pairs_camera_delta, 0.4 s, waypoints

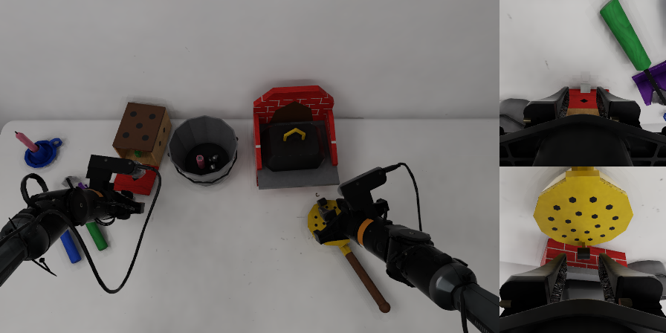R 163 83 730, -28 -18 94, -90 39 -19, 34. L -267 71 768, 6 4 100, -99 -12 7, 38. Camera 776, 0 -44 -90

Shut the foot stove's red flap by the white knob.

R: position x=+0 y=+0 z=+0 grip=+1 | L: position x=-2 y=-3 z=+35 rotation rx=+0.5 ry=+0.5 rz=+0.9
